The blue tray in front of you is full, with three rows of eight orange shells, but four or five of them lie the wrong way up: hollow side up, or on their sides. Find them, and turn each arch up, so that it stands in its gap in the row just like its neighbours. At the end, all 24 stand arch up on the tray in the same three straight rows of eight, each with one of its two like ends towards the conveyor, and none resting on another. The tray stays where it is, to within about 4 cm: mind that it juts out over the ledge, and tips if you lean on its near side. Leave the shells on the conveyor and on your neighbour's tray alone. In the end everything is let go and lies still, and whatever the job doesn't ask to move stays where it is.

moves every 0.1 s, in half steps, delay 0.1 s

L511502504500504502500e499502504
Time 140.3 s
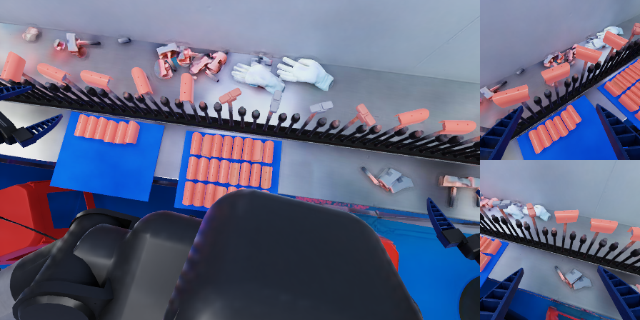C579 R608636259488558581599498516102e580602149 L382640313554555563576499435102e375614214

L542508514503518505500e496504519
L587514524508536509500e490508539
L629518530513554514500e488510558
L663518524518568519500e487508574
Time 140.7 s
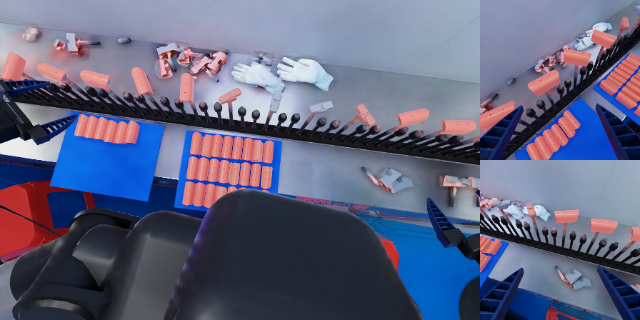C579 R608636259488558581599498516102e580602149 L394642316562556555563506423102e374615219

L684518510523580522500e488504588
L692518487528590525500e492496598
L688516462532596526500e495486601
L672518436535600527500e501474600
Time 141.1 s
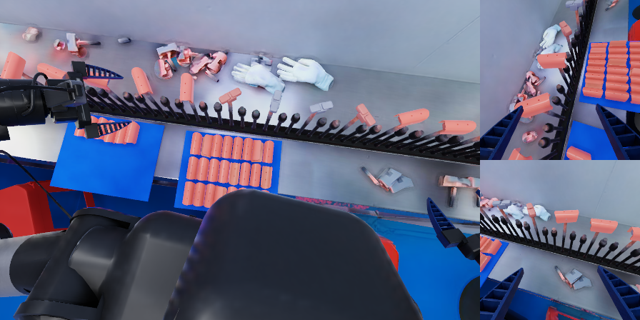C579 R608636259488558581599498516102e580602149 L431646315576560524507528404102e373615235

L647522415536602527500e506464597
L614526400536600527500e510456586
L579530393534594525500e512448573
L547532396531588522500e513444561
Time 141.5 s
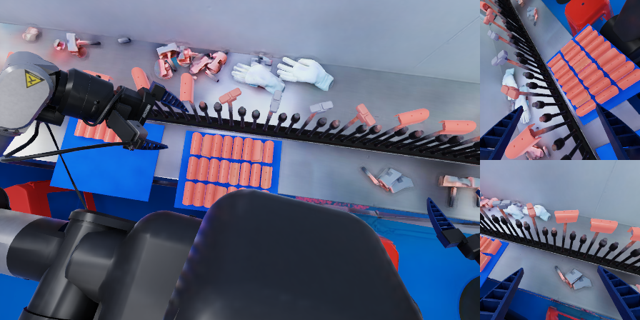C579 R608636259488558581599498516102e580602149 L458650297567573488439545435102e374608253

L518532402527580521500e514442548
L498528413521570520500e514444536
L484524428516560517500e512450526
L478520443513548512500e509458514
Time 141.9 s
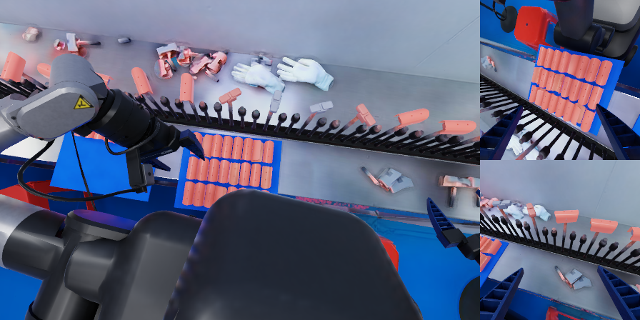C579 R608636259488558581599498516102e580602149 L462657278544585471410542487102e376598262

L479514460510534508500e505468505
L487508478505518505500e503480503
L496504493502506502500e503492503
L500502498
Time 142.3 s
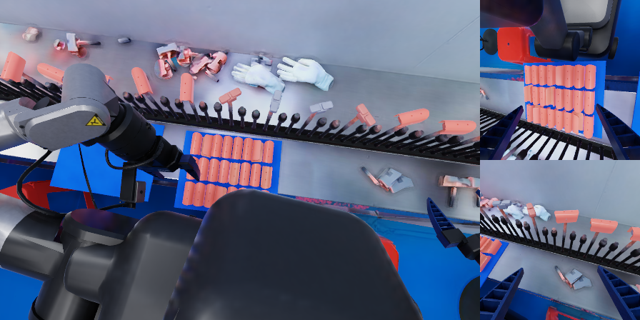C579 R608636259488558581599498516102e580602149 L458659271533588467408538508102e377592264

hold
hold
hold
hold
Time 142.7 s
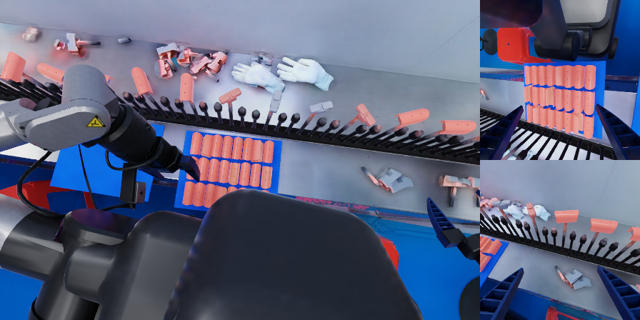C579 R608636259488558581599498516102e580602149 L458659271533588467408538508102e377592264

L499502504e501506504
L498512511501498504500e502514508
L498526519503494505500e505524513
L500540527506492507500e506530517
L503552532506490509500e511536522
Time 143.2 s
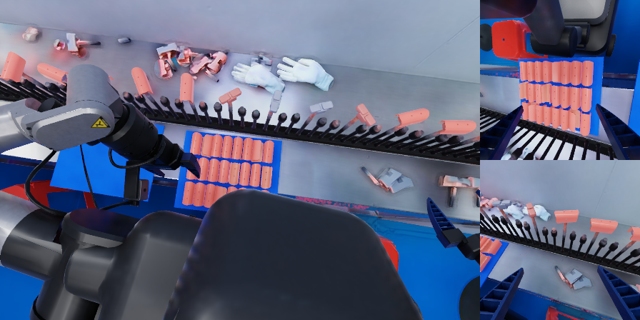C579 R608636259488558581599498516102e580602149 L458663274531590471406535506102e378595266

L506560536508490510500e515542530
L508566539511492512500e522544534
L511572541511492514500e527544541
L513574542514494515500e534544546
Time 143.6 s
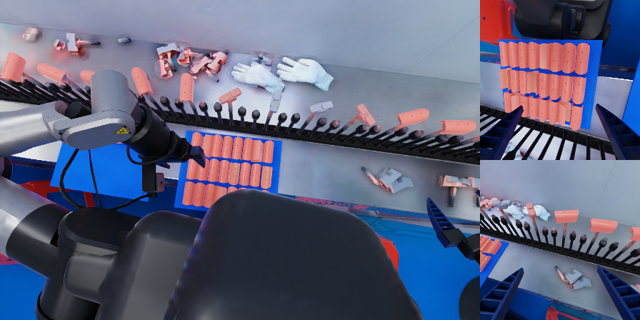C579 R608636259488558581599498516102e580602149 L458676283525595480403526501102e381603271

L517572541518498517500e541540548
L519570541520500518500e545534550
L521564540522504518500e550528551
L521556542524506515500e551520546
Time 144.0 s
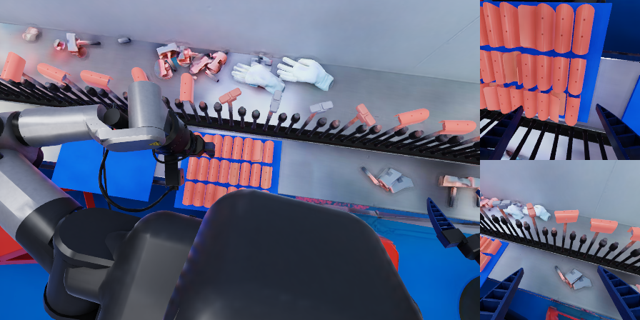C579 R608636259488558581599498516102e580602149 L462690292514599494401514502102e389610281

L521548540525508513500e550512542
L519538539525508511500e547508539
L520530535522510509500e544504533
L517522531520508508500e538502527
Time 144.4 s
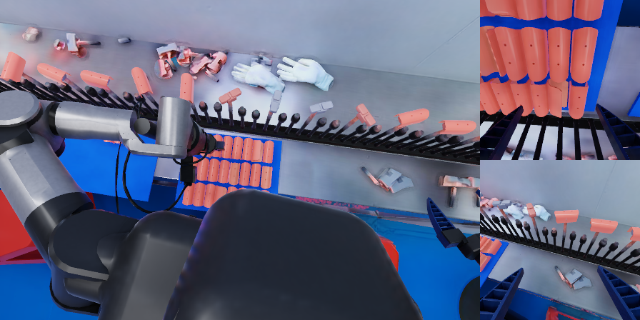C579 R608636259488558581599498516102e580602149 L466699301505599512400505508102e399613289

L513514522515506505500e529500520
L505508513509504504500e517500513
L501504506e510500506
hold
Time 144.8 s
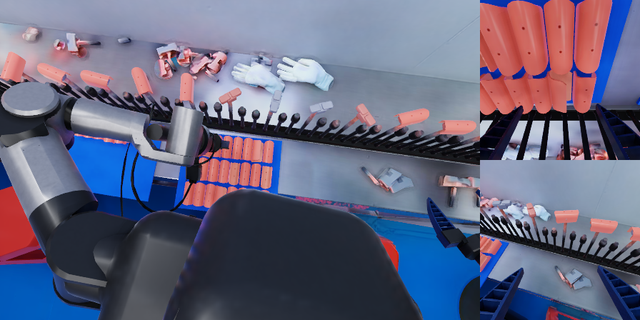C579 R608636259488558581599498516102e580602149 L468702305503598521401501512102e404613292

hold
hold
hold
L500504500500500500460
L500504500500500500460
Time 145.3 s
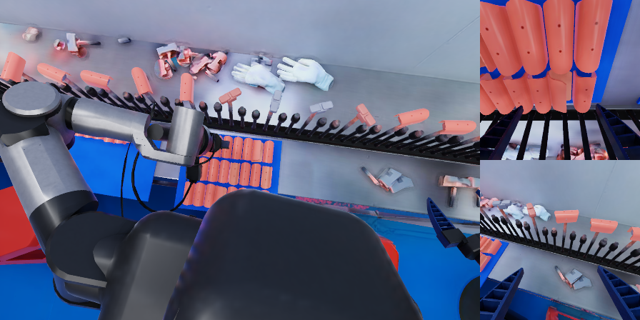C579 R608636259488558581599498516102e580602149 L468702305503598521401500512096e404613292

L500506498500500500460
L500506498500500500460
L498506498500500500470e506484507
L498506500500500500486e506480509
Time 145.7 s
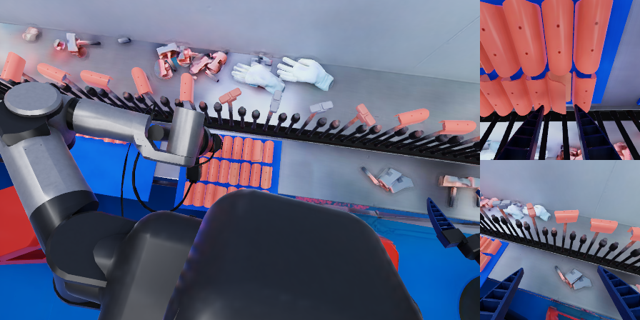C579 R608636259488558581599498516102e580602149 L468703305503598522401500512037e404613292

L497510505
L498520502
L500522500
L499520496
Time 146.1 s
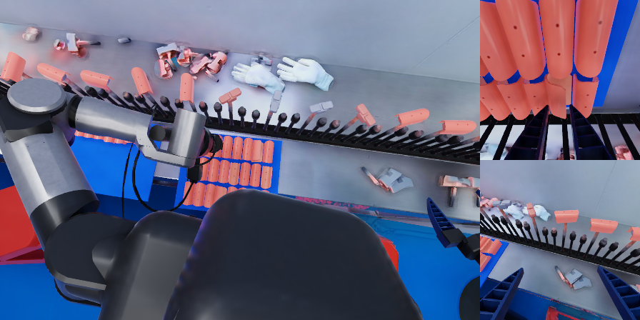C579 R608636259488558581599498516102e580602149 L467706306502598522401500512029e406612293

L500512498
L500506498e505492505
L502502500500500498493e506488507
L504498501500500500493
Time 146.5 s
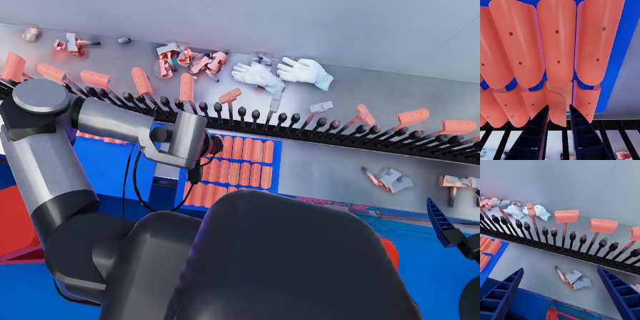C579 R608636259488558581599498516102e580602149 L468708305503598522401500512027e406613294

L502496502500500500490
L502496502500500500493
L502496500500500500490
L504494499500500500493
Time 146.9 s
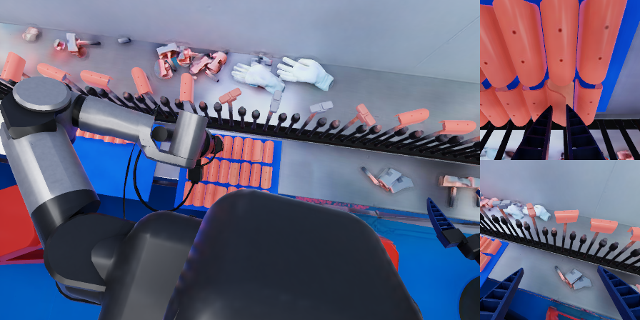C579 R608636259488558581599498516102e580602149 L468708305503598522401500512017e407612294

L508498500500500500492
L514502499
L512504499e519496510
L511504502e516492509
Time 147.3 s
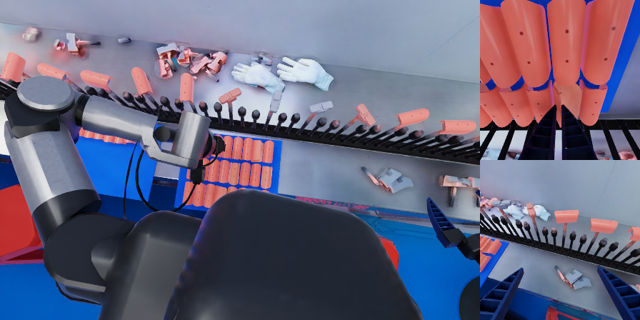C579 R608636259488558581599498516102e580602149 L470708305503598521401500512006e408612295

L504502501500502500494
L502500500500500500494
hold
hold
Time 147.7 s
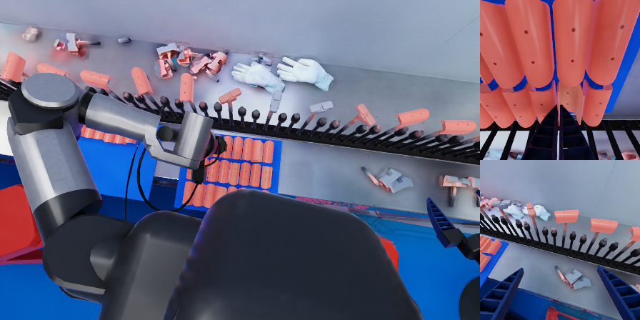C579 R608636259488558581599498516102e580602149 L470708305503598522401500512002e410611296

hold
L500488500
L500478500
L500472502
L501472504
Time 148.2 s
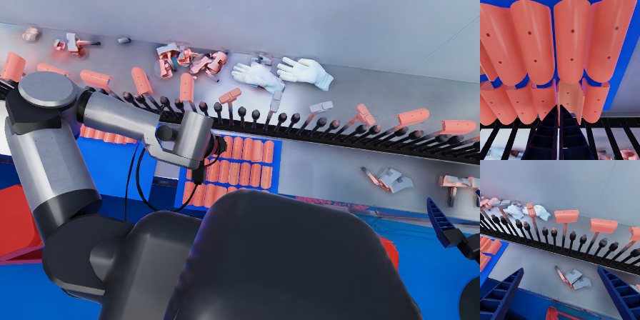C579 R608636259488558581599498516102e580602149 L470706304502598521401500512002e410610296

L501474504
L501472504
L501472504e501468504
L501472504e501466504
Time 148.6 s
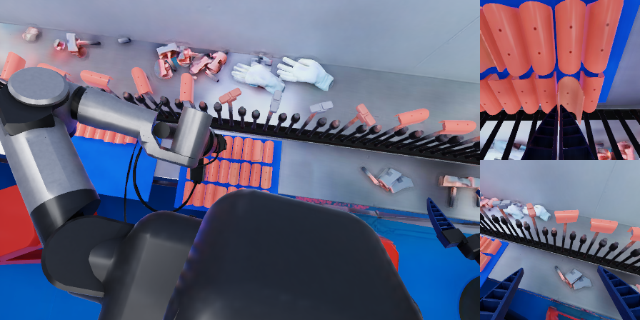C579 R608636259488558581599498516102e580602149 L471701305502598521401500512002e409607296

L498484502
L498494500
hold
hold
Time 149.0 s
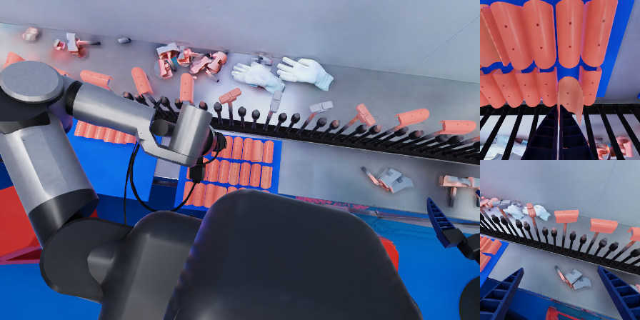C579 R608636259488558581599498516102e580602149 L471698305503598522401500512002e410603297

hold
R498502502e502502502
R495508505502496502500e505508503
R488516513503492505500e510518508
R484526520504490509500e517528513
R475532526506486509500e520536518
